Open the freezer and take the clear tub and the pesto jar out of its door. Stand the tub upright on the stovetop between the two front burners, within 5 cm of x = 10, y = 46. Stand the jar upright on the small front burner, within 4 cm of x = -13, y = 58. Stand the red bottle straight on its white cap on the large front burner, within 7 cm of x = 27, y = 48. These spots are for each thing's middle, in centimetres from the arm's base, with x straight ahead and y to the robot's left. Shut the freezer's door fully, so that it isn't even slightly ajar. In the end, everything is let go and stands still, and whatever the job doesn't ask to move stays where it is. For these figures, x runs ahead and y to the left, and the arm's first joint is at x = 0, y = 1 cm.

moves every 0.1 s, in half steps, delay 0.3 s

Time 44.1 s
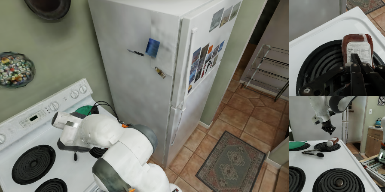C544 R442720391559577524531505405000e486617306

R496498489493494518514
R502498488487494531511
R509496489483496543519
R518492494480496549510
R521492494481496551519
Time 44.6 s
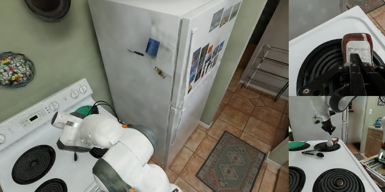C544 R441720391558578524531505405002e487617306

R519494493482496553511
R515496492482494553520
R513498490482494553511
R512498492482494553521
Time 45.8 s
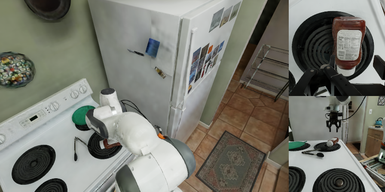C544 R447716387488599494532498405070e507610291

R506496502496498520505
R498496499499498510500
R494496495499496507500
R495498496501498506500
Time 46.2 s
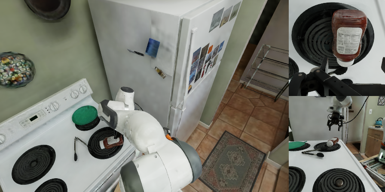C544 R449716388467594488532499405088e510610291

R497498497
hold
hold
hold
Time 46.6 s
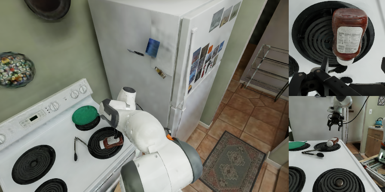C544 R448715388465593487532499405088e510610291

hold
hold
hold
hold
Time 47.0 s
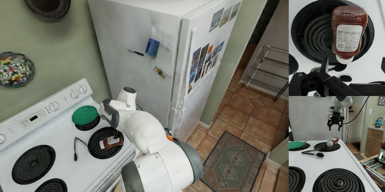C544 R448715388464592487533500406088e511610291

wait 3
R488528498
R477556494
R468582492
R468576494500502497500
R469580497
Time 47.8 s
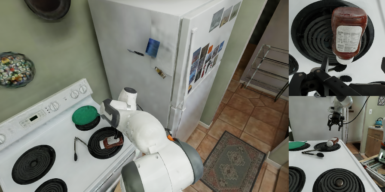C544 R448715388464592487533500405088e511610291

R470576501
R473570504
R478558505
R481550505
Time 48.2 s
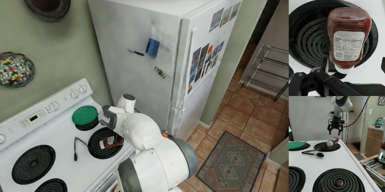C544 R445726385463592487531499405088e508611294

R482544506
R482538506
R483536504
R483532504
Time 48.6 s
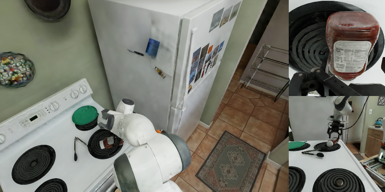C544 R444734385463592487531499405088e505611298

R483530504
R485530503
R485530503
R486526504
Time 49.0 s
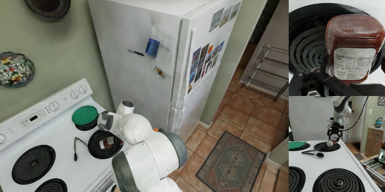C544 R443738385463592487531499405088e503612300

R486520504
R486514504
R486510504
R486510504
